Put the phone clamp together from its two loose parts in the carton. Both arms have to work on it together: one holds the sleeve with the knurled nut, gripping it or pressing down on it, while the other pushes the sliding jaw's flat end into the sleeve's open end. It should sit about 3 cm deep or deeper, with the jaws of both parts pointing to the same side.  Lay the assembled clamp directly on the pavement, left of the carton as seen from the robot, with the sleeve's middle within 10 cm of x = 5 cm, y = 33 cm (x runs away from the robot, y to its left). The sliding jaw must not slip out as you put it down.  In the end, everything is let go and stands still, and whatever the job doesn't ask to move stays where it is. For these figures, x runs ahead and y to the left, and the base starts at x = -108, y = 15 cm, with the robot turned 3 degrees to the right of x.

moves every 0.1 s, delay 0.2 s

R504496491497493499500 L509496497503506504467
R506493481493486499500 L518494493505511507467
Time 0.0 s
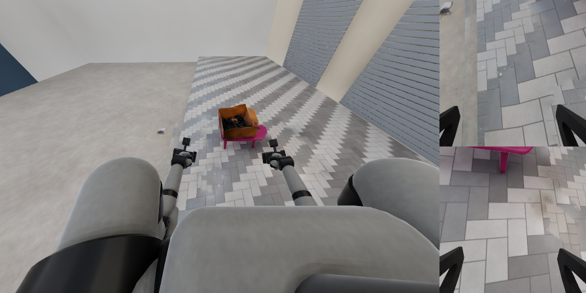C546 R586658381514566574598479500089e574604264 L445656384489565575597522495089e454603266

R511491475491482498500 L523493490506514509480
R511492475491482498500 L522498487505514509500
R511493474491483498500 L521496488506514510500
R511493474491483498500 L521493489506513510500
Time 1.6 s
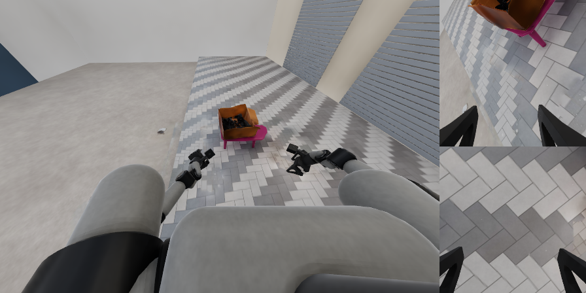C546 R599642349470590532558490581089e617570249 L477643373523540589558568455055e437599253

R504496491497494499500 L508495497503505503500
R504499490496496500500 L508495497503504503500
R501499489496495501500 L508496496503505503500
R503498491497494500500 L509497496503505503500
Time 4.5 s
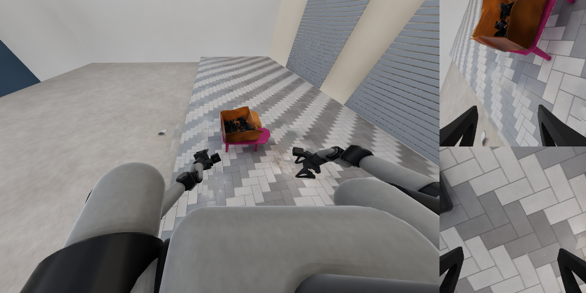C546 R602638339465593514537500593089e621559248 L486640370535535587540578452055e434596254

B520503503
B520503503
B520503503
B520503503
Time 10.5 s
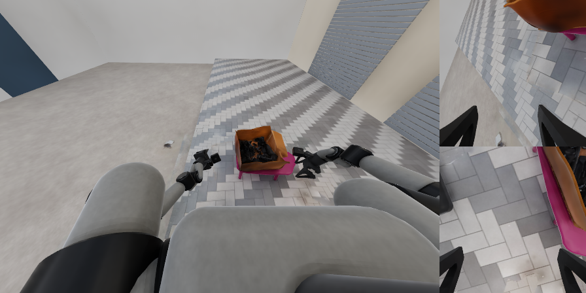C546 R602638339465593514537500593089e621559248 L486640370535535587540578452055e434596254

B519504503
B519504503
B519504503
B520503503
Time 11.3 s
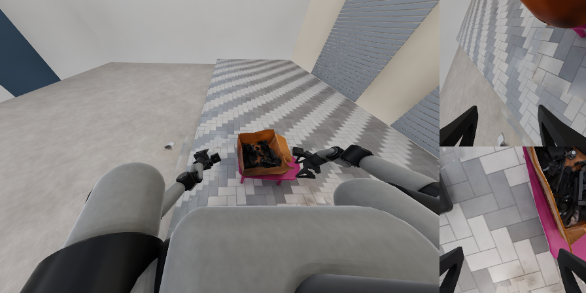C546 R602638339465593514537500593089e621559248 L486640370535535587540578452055e434596254

B520503503
B519503502
B519503502
B519503503
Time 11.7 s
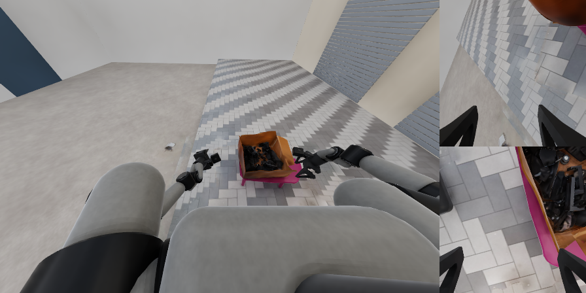C546 R602638339465593514537500593089e621559248 L486640370535535587540578452055e434596254

B520503503
B520503503
B520503503
B520503503
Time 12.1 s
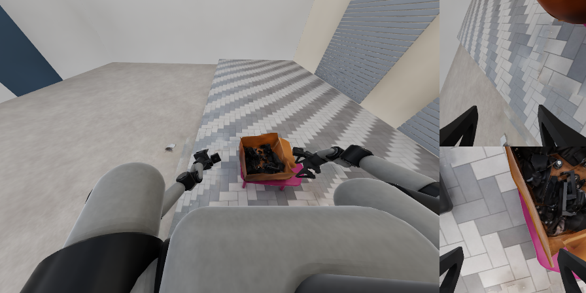C546 R602638339465593514537500593089e621559248 L486640370535535587540578452055e434596254

B520503503
B520503503
B520503503
B519503503
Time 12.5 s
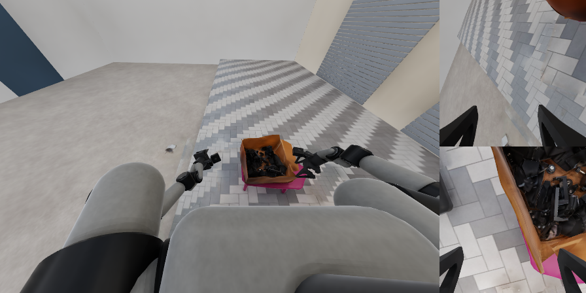C546 R602638339465593514537500593089e621559248 L486640370535535587540578452055e434596254

B519503503
B519503503
B520503503
B520503502
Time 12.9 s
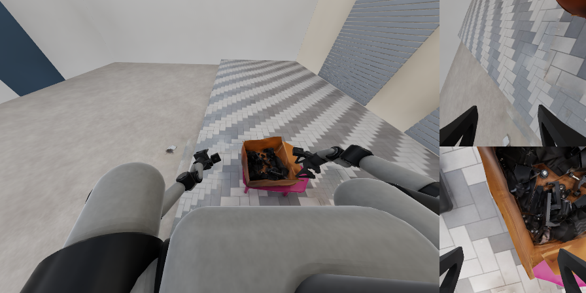C546 R602638339465593514537500593089e621559248 L486640370535535587540578452055e434596254

B520503502
B520504503
B520504503
B520503503
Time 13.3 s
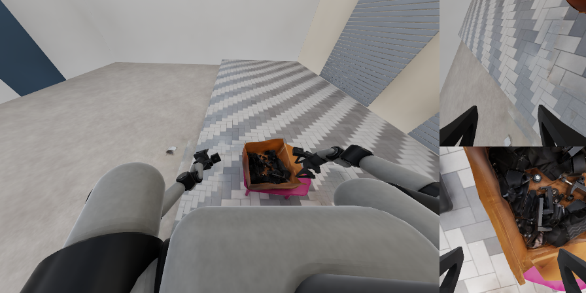C546 R602638339465593514537500593089e621559248 L486640370535535587540578452055e434596254

B520503503
B520503503
B519503503
B519503503
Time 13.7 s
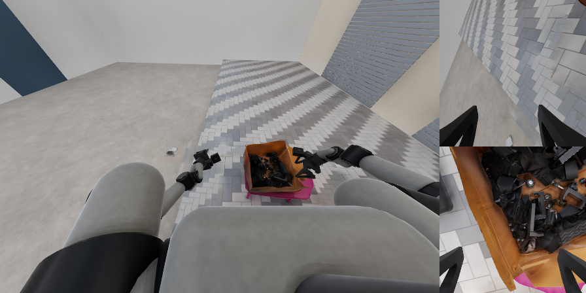C546 R602638339465593514537500593089e621559248 L486640370535535587540578452055e434596254

B519503503
B520503503
B520503503
B520503503
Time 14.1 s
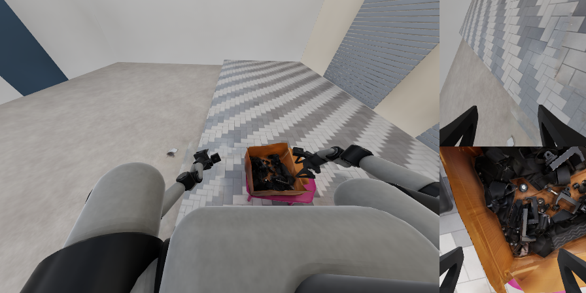C546 R602638339465593514537500593089e621559248 L486640370535535587540578452055e434596254

B520503502
B520503502
B520503503
B520503503
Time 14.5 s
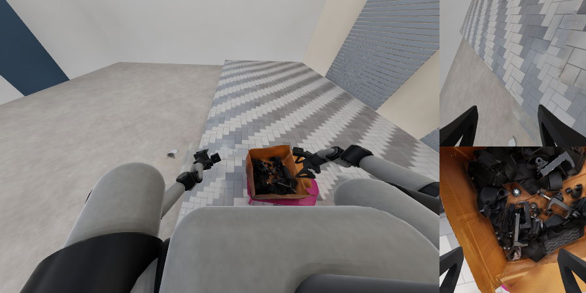C546 R602638339465593514537500593089e621559248 L486640370535535587540578452055e434596254

B520503503
B520503503
B520503503
B520503503
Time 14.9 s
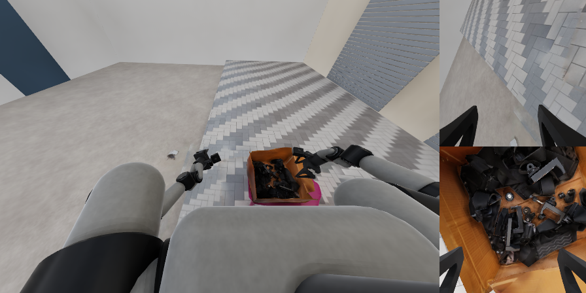C546 R602638339465593514537500593089e621559248 L486640370535535587540578452055e434596254

B520503503
B519503503
B519503503
B519503503
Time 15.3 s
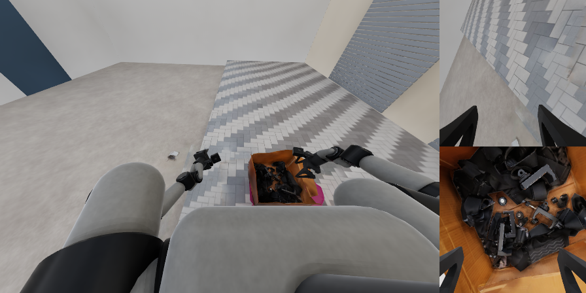C546 R602638339465593514537500593089e621559248 L486640370535535587540578452055e434596254

B520503503
B520503503
B520503502
B520503503
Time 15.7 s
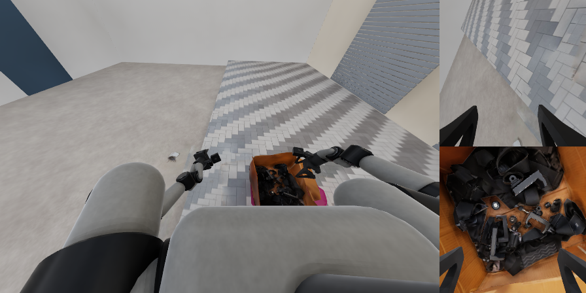C546 R602638339465593514537500593089e621559248 L486640370535535587540578452055e434596254

B520503503
B520503503
B520503503
B520503503
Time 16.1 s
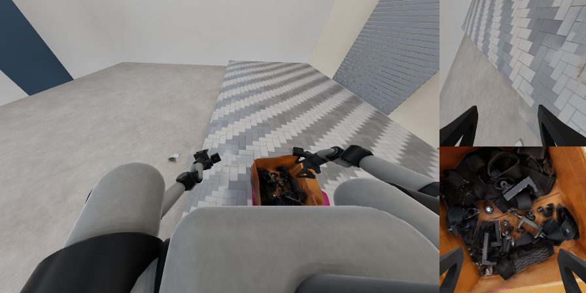C546 R602638339465593514537500593089e621559248 L486640370535535587540578452055e434596254

B515503502
B510502501
B505502500
hold
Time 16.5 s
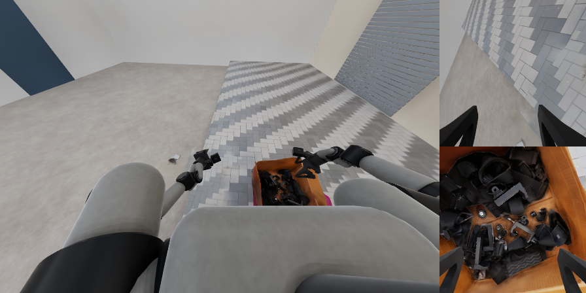C546 R602638339465593514537500593089e621559248 L486640370535535587540578452055e434596253

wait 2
R494511502500493498500
R488522504500486496500
R484522509501483496500
R484515517503482496500
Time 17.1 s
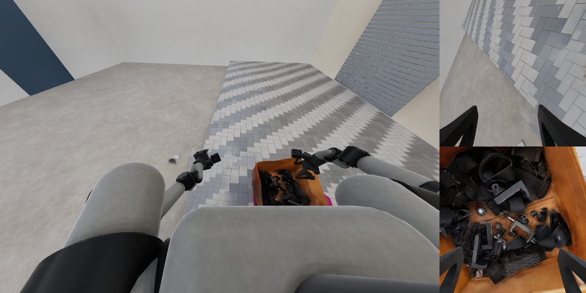C546 R601643338467594509530501595089e620560250 L486640370535535587540578452055e434596254

R484517516503482495500
R481521511502483496500
R486512507501490498500
R489509508501491498500
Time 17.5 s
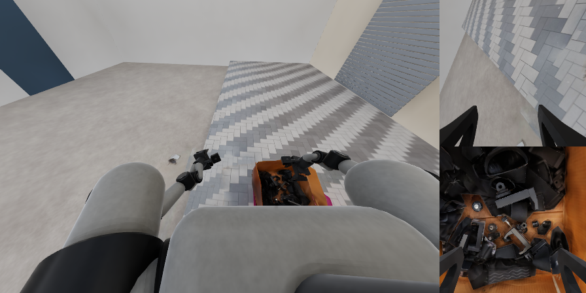C546 R597651340473596503509499600089e616568254 L486640370535535587540578452055e434596254

R492511509501489497500
R489513508501489497500
R489507505501493499500
R492504506501494499500
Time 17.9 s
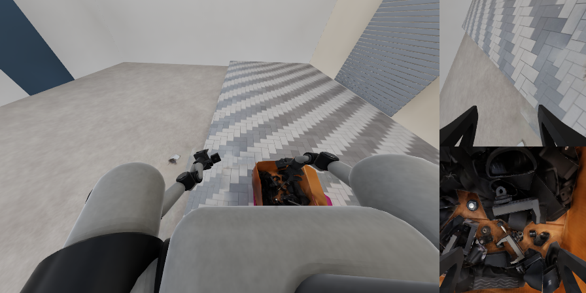C546 R593659342477597499491499600089e612574259 L486640370535535587540578452055e434596254

R495505506501494498500
R494505505500494499500
R492506503500495499500
R495504504501496499500
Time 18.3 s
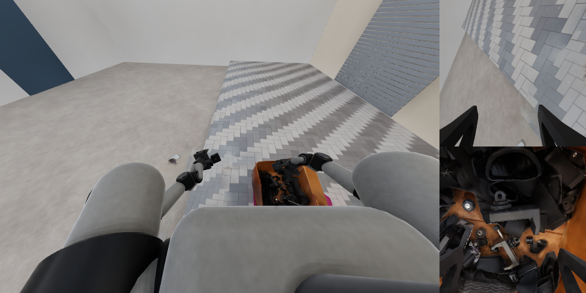C546 R590662343479598497483499599089e609576261 L486640370535535587540578452055e434596254

R494504505501495499500
R495505505501495499500
R495502505501496499500
R496499504
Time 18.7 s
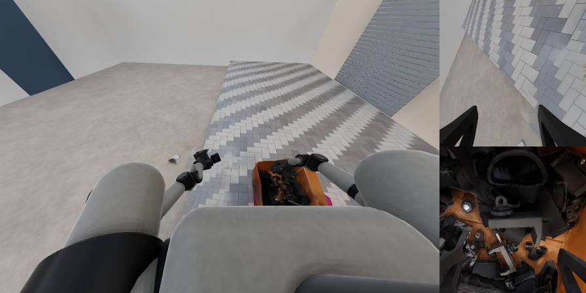C546 R589665343481598495477500597089e608578263 L486640370535535587540578452055e434596254

R498498504
R498498503
R498498503
R498498503
R498499503
R499499502
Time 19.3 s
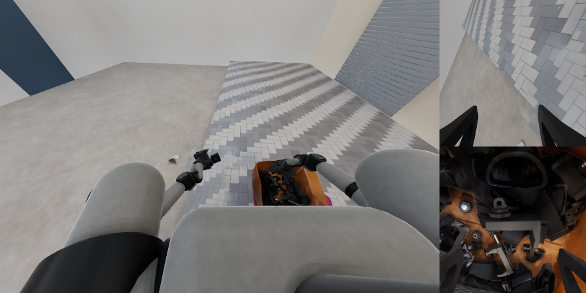C546 R588666344482598495475500597089e607578263 L486640370535535587540578452055e434596254

R499500500
hold
hold
R498512499
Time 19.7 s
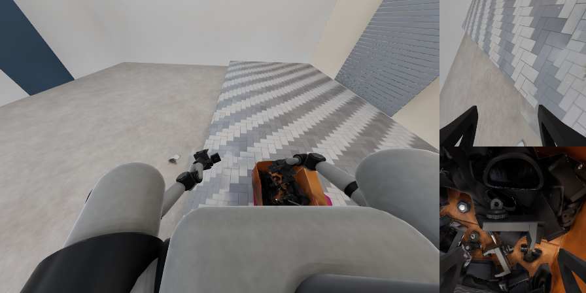C546 R588665344482598496475499597089e606579264 L486640370535535587540578452055e434596254

R495521498500500498500
R491523497
R490517499
R496514500
R497513499
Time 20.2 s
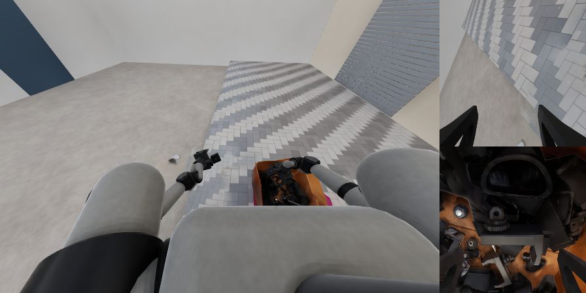C546 R586672343484599495474500597089e604581265 L486640370535535587540578452055e434596254

R496510500
R496508500
R497507501
R497507501
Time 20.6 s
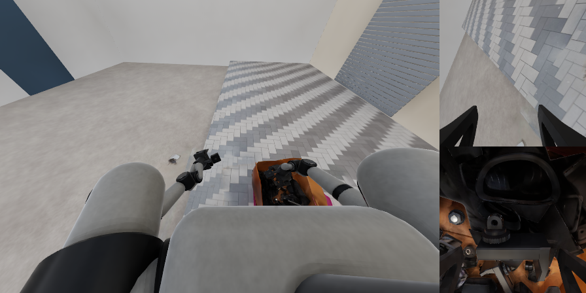C546 R585677343484599495475501597089e601584266 L486640370535535587540578452055e434596254

R497507501
R497505501
R498502502
R498500503
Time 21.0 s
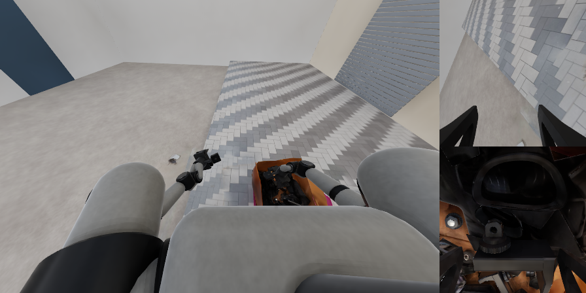C546 R585680342484599495475501597089e600585266 L486640370535535587540578452055e434596254

R499500502
R499500502
hold
hold
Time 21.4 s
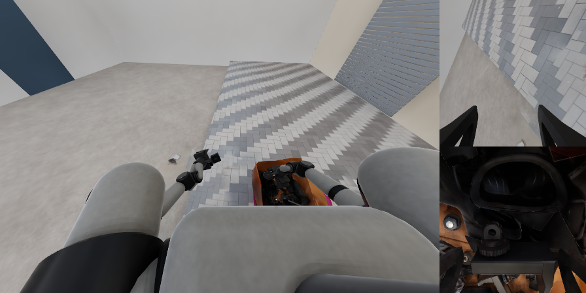C546 R585680343484599495475501597089e600585267 L486640370535535587540578452055e434596254

hold
hold
R500500500500500499460
R500500500500500499460
R500499500500500500460
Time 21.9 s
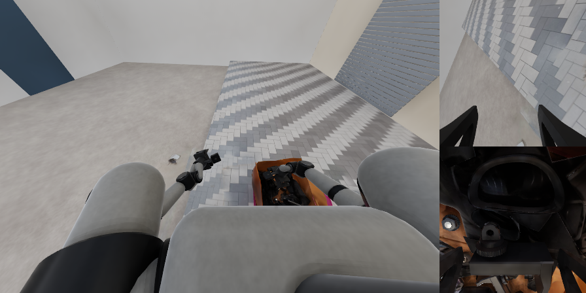C546 R584680343484599495475500597089e599585267 L486640370535535587540578452055e434596254

R501500500500501500460
R501499500500501500460
R501500500500500500460
R501488499 L510496496503506504500
